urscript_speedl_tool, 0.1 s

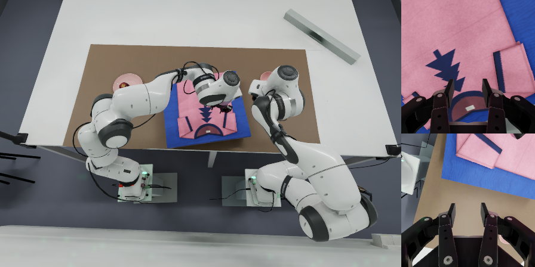R 280 905 440, -4 100 7, -38 -8 92, 46. L 84 995 486, -9 99 9, 92 12 -38, 46. Camera 1179, 0 94 33, 100 0 0

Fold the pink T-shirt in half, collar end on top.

speedl(in_tool([-0.073, 0.012, -0.021, 0.11, 0.00, -0.01]), a=5) # right
rq_move(119) # right
speedl(in_tool([0.092, 0.062, 0.014, -0.16, -0.12, -0.68]), a=5) # left
rq_move(120) # left
